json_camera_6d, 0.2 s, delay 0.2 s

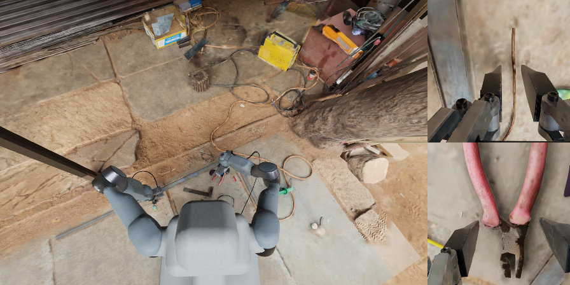R 75 235 1548, -2 41 91, -83 -52 21, 61. L -432 436 1455, -1 42 91, 42 83 -37, 19. Camera 1528, 1 -41 -91
{"right": {"position": [0.075, 0.235, 1.548], "rotation": [-0.557, 0.753, -0.350, -0.830, -0.516, 0.212], "gripper": 0.061}, "left": {"position": [-0.432, 0.436, 1.455], "rotation": [0.907, -0.380, 0.184, 0.422, 0.827, -0.373], "gripper": 0.019}}

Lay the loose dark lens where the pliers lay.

{"right": {"position": [0.076, 0.215, 1.506], "rotation": [-0.556, 0.755, -0.348, -0.831, -0.514, 0.213], "gripper": 0.062}, "left": {"position": [-0.431, 0.420, 1.423], "rotation": [0.906, -0.381, 0.183, 0.423, 0.827, -0.371], "gripper": 0.020}}
